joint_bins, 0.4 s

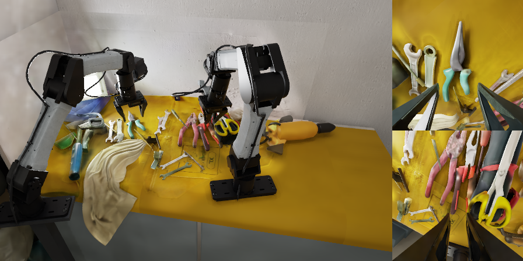R joints 9 80 57 -59 -8 -4, 248 -247 100, 10 15 -98, 25 -96 -12, 31. L joints -34 139 124 -75 2 -54, 386 41 45, -2 -2 -100, 33 -94 1, 70. Camera -552 -95 696, 78 -10 -62, -13 -99 0

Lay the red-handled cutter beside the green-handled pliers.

150 147 131 134 145 153 80 128 128 129 127 127 127 185
